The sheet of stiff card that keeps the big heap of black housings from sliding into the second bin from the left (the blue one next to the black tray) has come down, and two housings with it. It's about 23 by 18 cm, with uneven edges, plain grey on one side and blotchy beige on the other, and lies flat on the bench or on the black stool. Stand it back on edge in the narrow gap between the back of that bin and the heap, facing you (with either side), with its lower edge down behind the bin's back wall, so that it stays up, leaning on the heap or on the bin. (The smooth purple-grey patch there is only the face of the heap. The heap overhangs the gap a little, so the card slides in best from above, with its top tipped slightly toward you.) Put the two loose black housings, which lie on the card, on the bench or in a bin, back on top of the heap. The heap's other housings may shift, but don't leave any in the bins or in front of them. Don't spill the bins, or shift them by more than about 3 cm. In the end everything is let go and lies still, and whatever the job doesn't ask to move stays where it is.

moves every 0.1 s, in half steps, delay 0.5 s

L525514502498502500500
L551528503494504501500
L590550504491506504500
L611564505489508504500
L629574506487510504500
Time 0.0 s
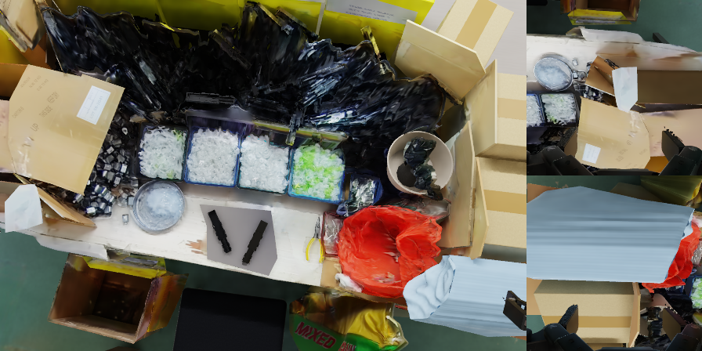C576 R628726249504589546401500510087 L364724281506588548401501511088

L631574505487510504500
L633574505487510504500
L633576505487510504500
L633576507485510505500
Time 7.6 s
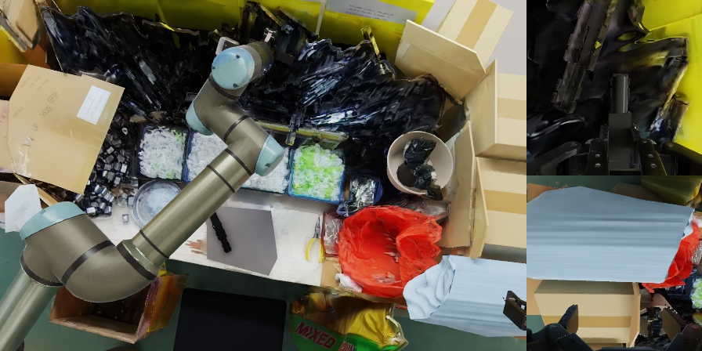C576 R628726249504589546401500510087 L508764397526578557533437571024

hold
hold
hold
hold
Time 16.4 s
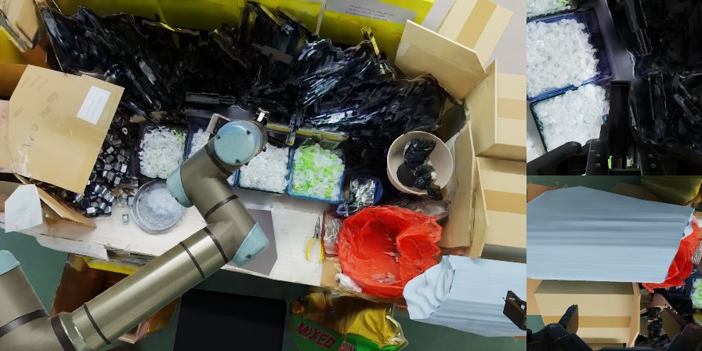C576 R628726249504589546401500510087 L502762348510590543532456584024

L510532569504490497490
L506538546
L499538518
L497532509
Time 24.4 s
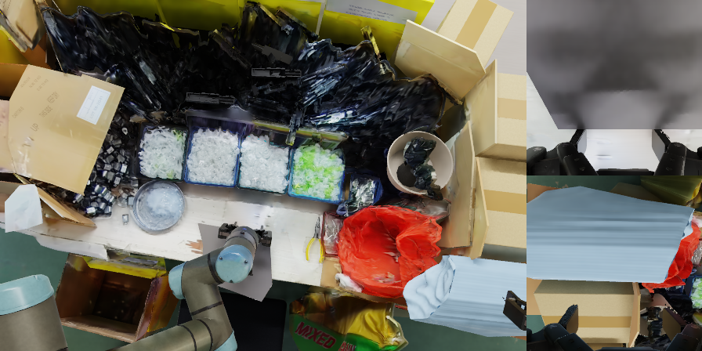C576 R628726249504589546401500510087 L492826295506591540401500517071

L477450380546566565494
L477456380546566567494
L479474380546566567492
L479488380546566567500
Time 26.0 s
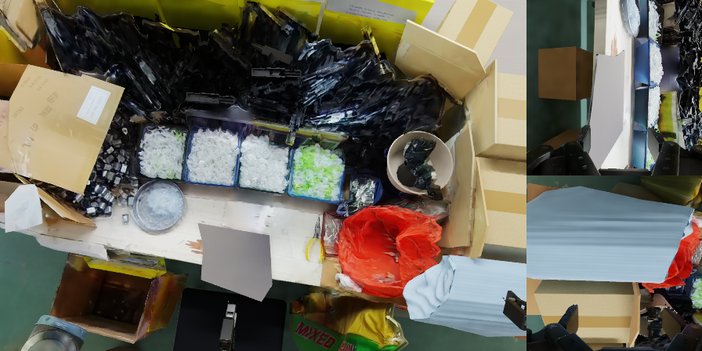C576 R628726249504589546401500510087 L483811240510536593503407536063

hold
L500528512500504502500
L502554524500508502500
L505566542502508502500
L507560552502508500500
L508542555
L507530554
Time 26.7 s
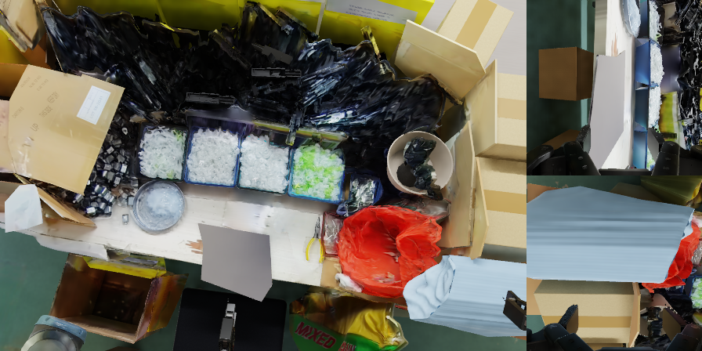C576 R628726249504589546401500510087 L483812241511536593504407536063

L508518547
L507516541
L504508524500500500460
L502504510500500500460
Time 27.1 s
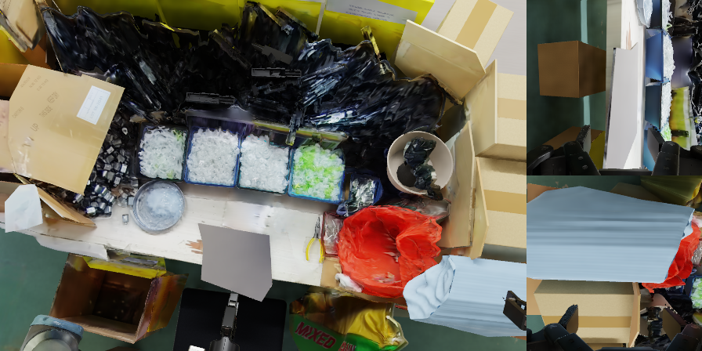C576 R628726249504589546401500510087 L484823249515535592506407535063

L502500500500500500460
L502500500500500500460
L502500500500500500469
L502500500500500500479
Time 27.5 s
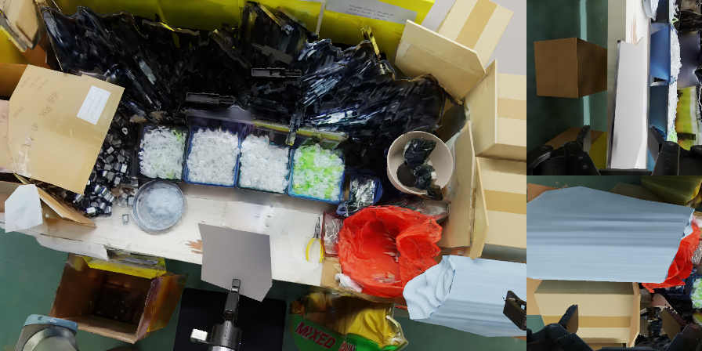C576 R628726249504589546401500510087 L485826257515535592506407535062

L500500500500500500486
L500500500500500500486
L500502500498500500486
hold
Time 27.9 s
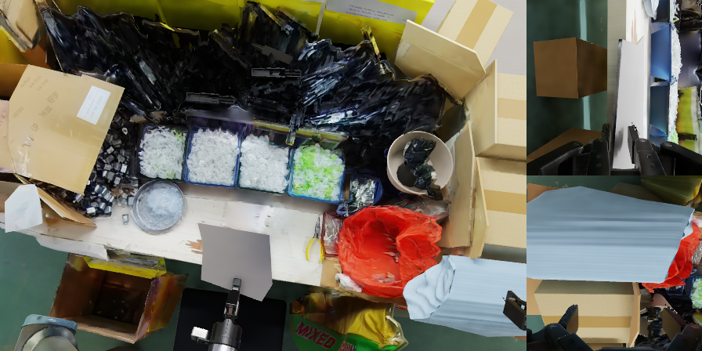C576 R628726249504589546401500510087 L485826257515535592506406535014

L500474498
L500446498
L500420500494500499490
L500418500490500500490
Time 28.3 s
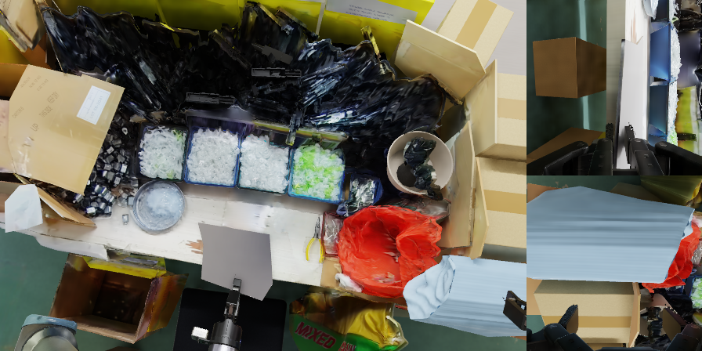C576 R628726249504589546401500510087 L485826257515535592506406535014

L498396502480502502493
L499378504474502503495
L497360527468504502500
L494360548468502502500
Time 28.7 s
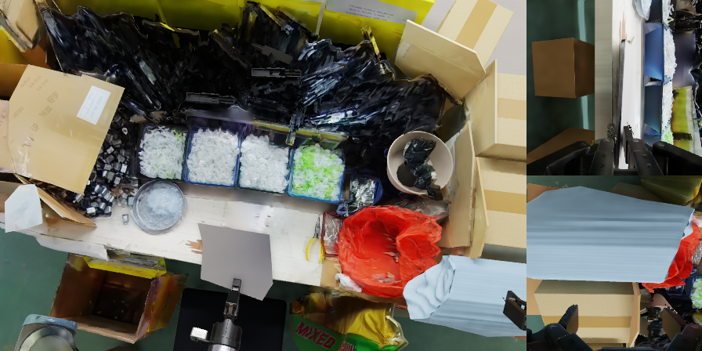C576 R628726249504589546401500510087 L485818257515537592506407536008

L489370575468504502496
L487378590470502501496
L487398612472504503496
L489408622474502503496
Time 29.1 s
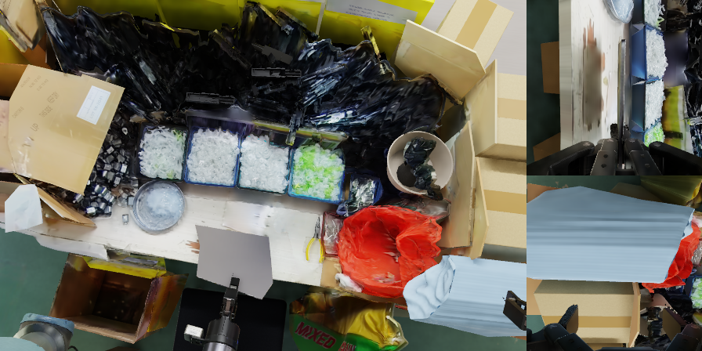C576 R628726249504589546401500510087 L485797258516551585508414550005

L491428634474504503496
L492438638474502501496
L493454645472502503496
L494458647472502503496
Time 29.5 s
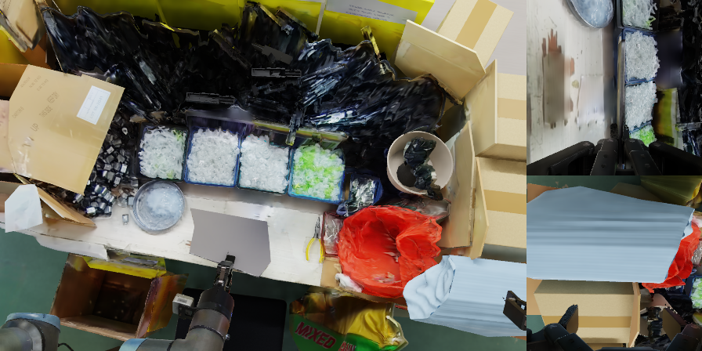C576 R628726249504589546401500510087 L483775274516567573510426566005

L497474641474502503496
L501482634476502502496
L506498623478502502496
L507502619478502502496
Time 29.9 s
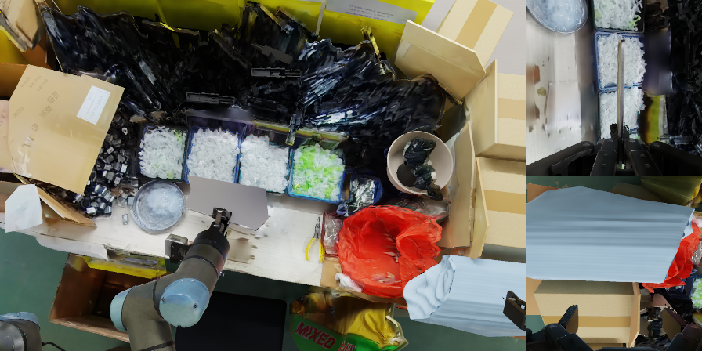C576 R628726249504589546401500510087 L482762300517578560512438578005

L508512602482502501496
L508512590484502503496
L505510550492502501496
L502504522
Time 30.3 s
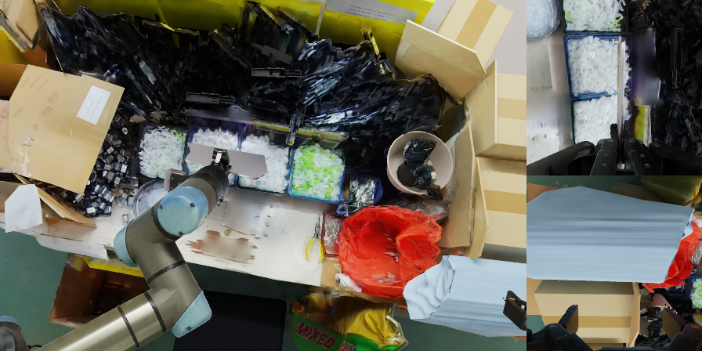C576 R628726249504589546401500510087 L482758325516587546514452586005

hold
hold
hold
L498512500498500498496
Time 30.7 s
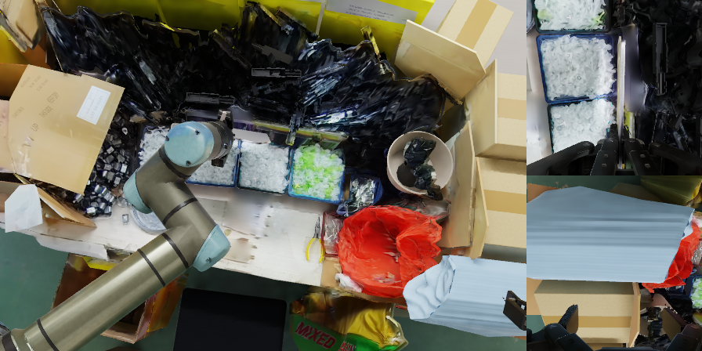C576 R628726249504589546401500510087 L483760341516592537515461591005

L496524503495500497496
L494540503495500497496
L493546505
L494546509500500498496
L495544515
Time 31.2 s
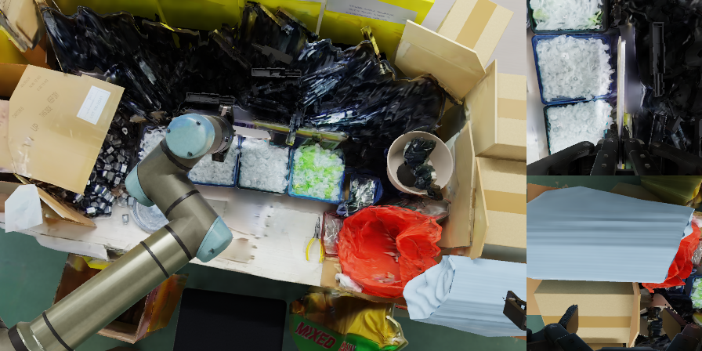C576 R628726249504589546401500510087 L483761341516592537515461591005

L499538516
L499538516
L503538516492500503496
L505536517489500506496
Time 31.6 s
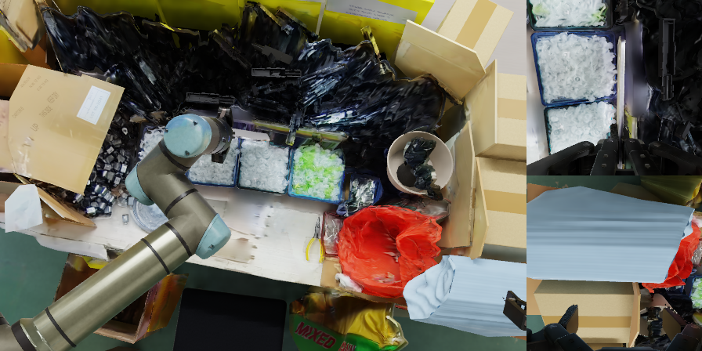C576 R628726249504589546401500510087 L482768342518592535515462591005

L505532515480500512495
L502528512476500514495
L501522506472500515495
L500520502472500513495
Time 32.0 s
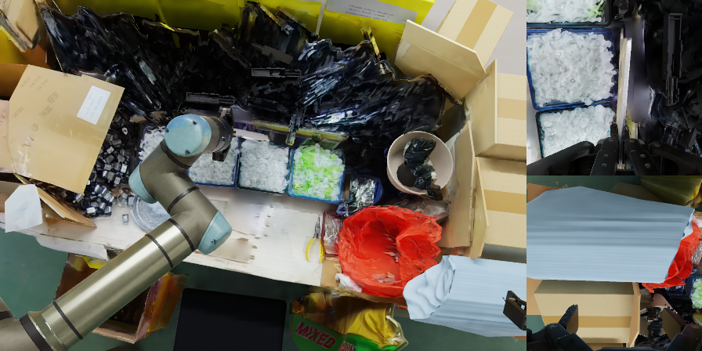C576 R628726249504589546401500510087 L484772345519592535515462591005

L496518499479500510495
L496516499491500506493
L493514497498500502493
L494512499498500502493
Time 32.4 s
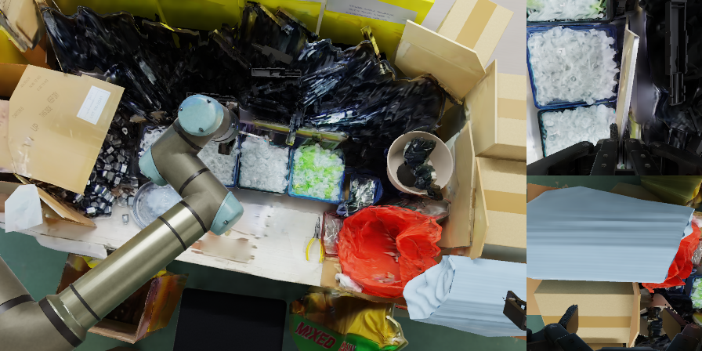C576 R628726249504589546401500510087 L486775348514596523517475595006

L491512497
L492512499
L494510499
L494510499
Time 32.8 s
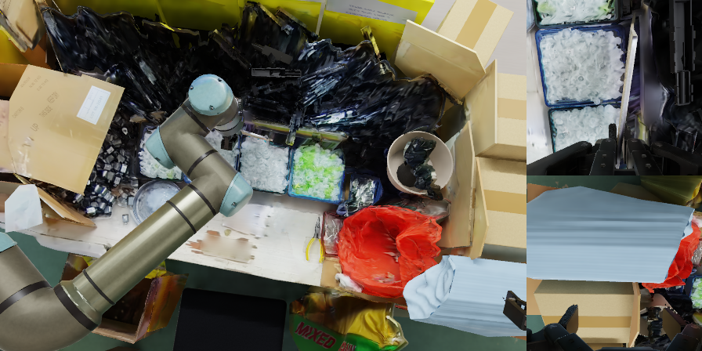C576 R628726249504589546401500510087 L487776348511598516518483597008

L494510499
L494510499
L494510499
L494510499
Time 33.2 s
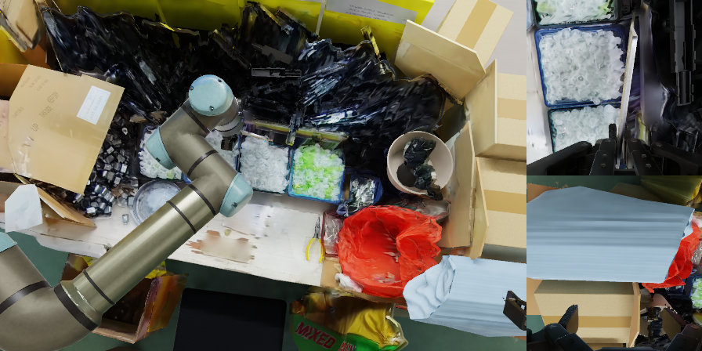C576 R628726249504589546401500510087 L486776348511598515519483597008

L494510499
L496506499504504501493
L498502498512508500493
L498498498516510499493
L500494498516510499494
L507492493511506494495
L514488487508504488500
L515482481505500481500
L515476479504500477496
L504472479504498477496
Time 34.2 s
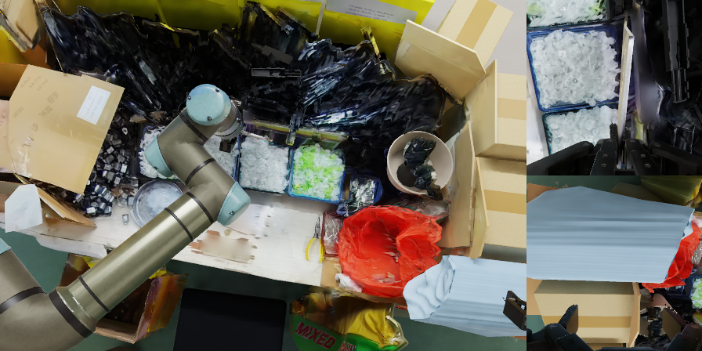C576 R628726249504589546401500510087 L486776348513597523523475594005

L493472483504498479496
L486476488503498483496
L488482490501498486496
L493490495501500492496
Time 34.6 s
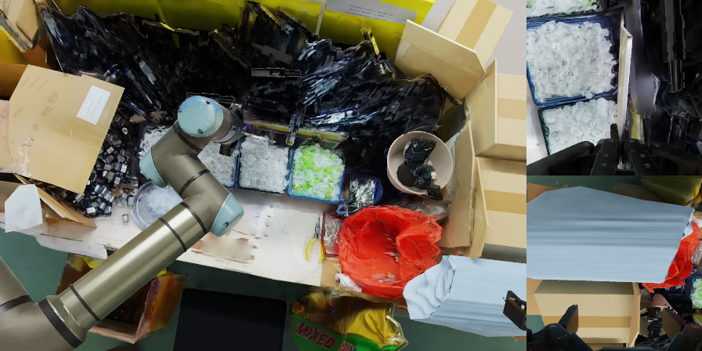C576 R628726249504589546401500510087 L489773345523594527522468592005

L497496496
hold
hold
hold
